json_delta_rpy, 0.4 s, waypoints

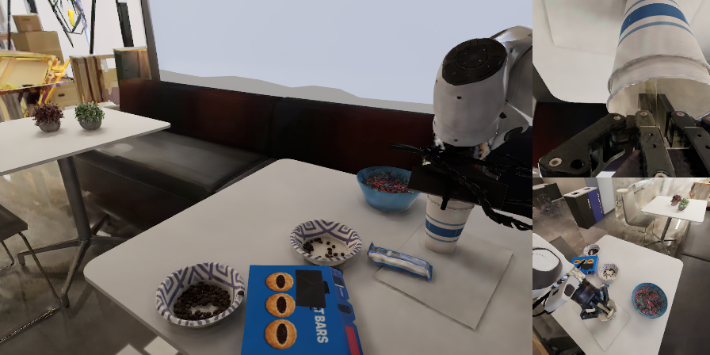R 374 -219 132, 0 -62 -79, 100 0 0, 12. Camera 324 506 445, 53 -74 -41, -81 -58 -1

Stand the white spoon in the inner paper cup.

{"arm": {"position": {"x": 3.8, "y": -0.9, "z": -5.1}, "rotation": {"roll": 0.2, "pitch": -0.2, "yaw": -0.3}, "grip": 0.00}}
